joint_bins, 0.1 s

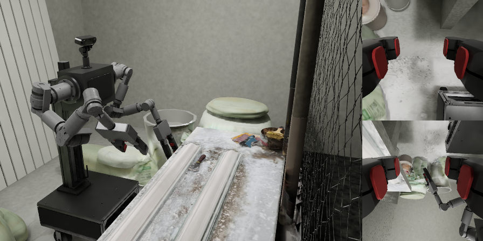R joints 163 -72 79 64 75 -120 -56, 535 -257 112, -1 69 -72, -100 -3 -2, 106. L joints -75 -113 102 -124 26 86 0, 499 392 -241, 42 0 -91, 1 -100 0, 106. Torso joints 514. Base. Head 0 15. Camera 1342 -1625 853, -34 87 -34, 93 36 0

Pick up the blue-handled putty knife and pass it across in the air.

128 131 126 128 133 131 131 255 128 128 128 128 128 128 128 255 128 128 128 128 128 128
